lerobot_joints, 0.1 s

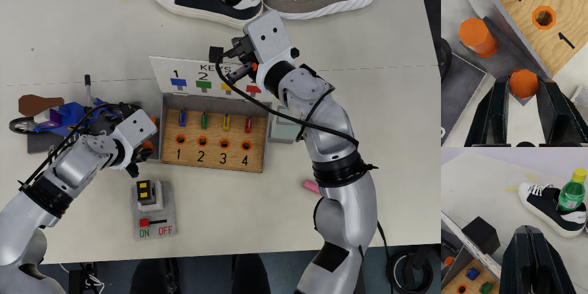R joints -88 -48 36 33 65 55 14, 461 -83 266, 76 52 -39, 55 -83 -3, 0. L joints -75 55 -66 10 -63 55 -25, 350 96 59, 31 -41 -86, -79 -61 1, 21. Camera 133 -46 835, 27 -1 -96, -3 -100 0
{"right_j1.pos": -88.3, "right_j2.pos": -48.1, "right_j3.pos": 35.5, "right_j4.pos": 33.3, "right_j5.pos": 65.2, "right_j6.pos": 55.1, "right_j7.pos": 14.2, "right_grip.pos": 0, "left_j1.pos": -75.3, "left_j2.pos": 55.1, "left_j3.pos": -66.0, "left_j4.pos": 10.4, "left_j5.pos": -63.0, "left_j6.pos": 54.6, "left_j7.pos": -25.0, "left_grip.pos": 26}

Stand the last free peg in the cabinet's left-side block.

{"right_j1.pos": -89.0, "right_j2.pos": -47.3, "right_j3.pos": 35.8, "right_j4.pos": 32.9, "right_j5.pos": 64.9, "right_j6.pos": 54.9, "right_j7.pos": 13.8, "right_grip.pos": 0, "left_j1.pos": -75.0, "left_j2.pos": 54.6, "left_j3.pos": -66.3, "left_j4.pos": 10.3, "left_j5.pos": -62.7, "left_j6.pos": 54.7, "left_j7.pos": -24.4, "left_grip.pos": 0}
